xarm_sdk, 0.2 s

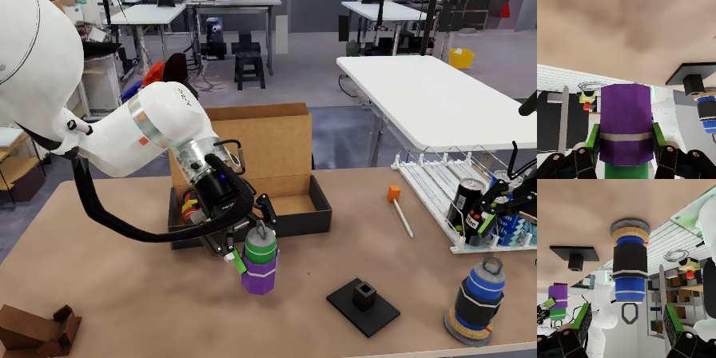R 288 -373 147, -43 66 -62, -84 -54 1, 84. L 325 32 121, -65 -44 -62, 54 -84 4, 57. Camera -149 53 564, 85 -7 -52, -8 -100 0
right.set_servo_cartesian([288.4, -373.5, 147.1, 179.2, 51.9, -57.8])
right.set_gripper_position(850)
left.set_servo_cartesian([324.7, 31.7, 120.9, 175.9, 51.7, 29.3])
left.set_gripper_position(578)

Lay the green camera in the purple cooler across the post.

right.set_servo_cartesian([288.5, -373.5, 147.2, 179.2, 51.9, -57.8])
right.set_gripper_position(845)
left.set_servo_cartesian([355.4, 39.3, 132.7, 174.6, 42.0, 26.3])
left.set_gripper_position(171)
